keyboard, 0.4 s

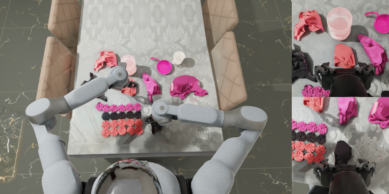R 45 1159 279, -3 100 8, 98 1 18, 102. L -131 1161 494, 4 96 26, 99 0 -13, 102. Camera 1236, -1 94 34, 100 1 0

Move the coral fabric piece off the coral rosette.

R> a5 f6 w1 L> d4 f7 w4
